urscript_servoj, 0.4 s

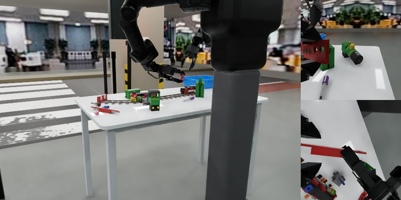R joints 91 -148 -62 -65 -31 -44 58, 431 -55 219, -32 58 -75, 57 75 34, 46. L joints 91 138 42 -92 -32 -20 35, 369 19 165, 5 -95 -32, -2 32 -95, 34. Camera -729 828 344, 86 -46 -23, -47 -88 0
servoj([1.5846, -2.5778, -1.0757, -1.1297, -0.5491, -0.7757, 1.0198]) # right
rq_move(137) # right
servoj([1.5934, 2.4081, 0.7350, -1.6090, -0.5569, -0.3445, 0.6141]) # left
rq_move(168) # left

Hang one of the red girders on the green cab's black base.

servoj([1.6668, -2.6788, -1.0834, -0.9069, -0.7907, -0.7717, 1.2418]) # right
rq_move(135) # right
servoj([1.5911, 2.4076, 0.7350, -1.6109, -0.5569, -0.3435, 0.6141]) # left
rq_move(255) # left
